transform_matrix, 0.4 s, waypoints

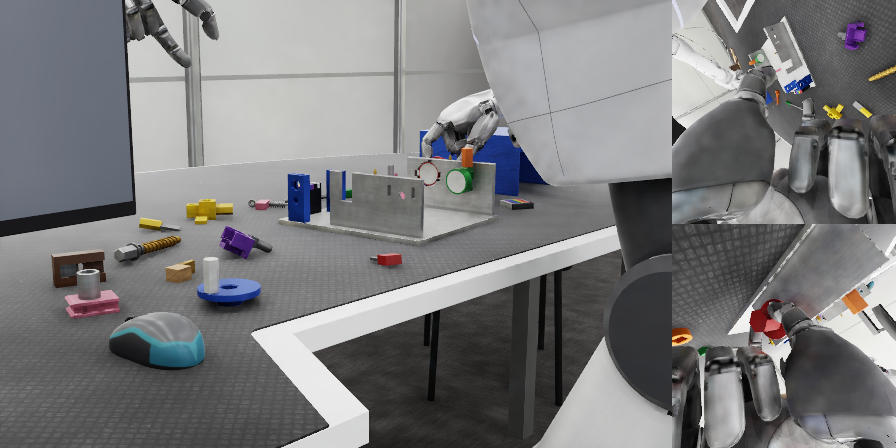R 406 -204 64, -2 49 -87, -100 -3 0, 22, tips -50 -81 195, -48 -112 195, -28 -79 94, -8 -80 88, 11 -86 81. L 413 304 265, -43 -50 -75, 87 0 -49, 51, tips -54 69 193, -54 132 194, -26 85 90, -5 87 85, 13 92 75. Camera -397 926 251, 67 -72 -20, -73 -68 0
right matrix: 0.027 -1.000 -0.017 0.406 -0.869 -0.031 0.494 -0.204 -0.494 0.001 -0.870 0.064; gripper: 0.022; thumb: -0.050 -0.081 0.195; index: -0.048 -0.112 0.195; middle: -0.028 -0.079 0.094; ring: -0.008 -0.080 0.088; little: 0.011 -0.086 0.081
left matrix: -0.245 0.869 -0.430 0.413 0.866 -0.004 -0.500 0.304 -0.436 -0.495 -0.752 0.265; gripper: 0.051; thumb: -0.054 0.069 0.193; index: -0.054 0.132 0.194; middle: -0.026 0.085 0.090; ring: -0.005 0.087 0.085; little: 0.013 0.092 0.075

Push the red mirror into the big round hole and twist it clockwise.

right matrix: 0.027 -0.999 -0.018 0.406 -0.868 -0.032 0.495 -0.197 -0.495 0.003 -0.869 0.064; gripper: 0.009
left matrix: -0.245 0.869 -0.430 0.413 0.866 -0.003 -0.500 0.304 -0.435 -0.495 -0.752 0.265; gripper: 0.054; thumb: -0.054 0.070 0.193; index: -0.053 0.131 0.194
